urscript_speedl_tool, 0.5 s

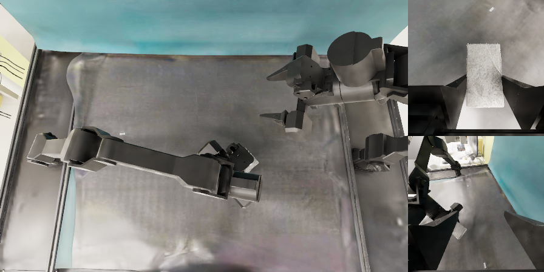R 129 503 242, -76 63 18, 23 0 97, 86. L 74 730 127, 37 88 31, 65 0 -76, 50. Camera 791, -2 96 30, 100 2 0

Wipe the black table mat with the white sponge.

speedl(in_tool([0.000, 0.000, 0.000, 0.00, 0.00, 0.00]), a=5) # right
rq_move(0) # right
speedl(in_tool([0.004, -0.003, -0.006, 0.00, 0.00, 0.00]), a=5) # left
rq_move(125) # left
